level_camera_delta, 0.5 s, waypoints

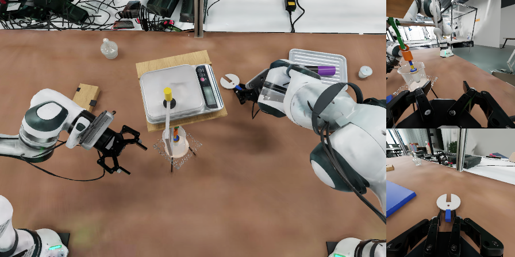R 190 1006 652, -53 58 62, 76 0 65, 33. L -177 820 262, 81 34 -47, -50 0 -87, 88. Camera 1023, -1 91 42, 100 1 0

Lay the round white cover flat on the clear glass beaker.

R503500500500500499467 L500501499499500499499
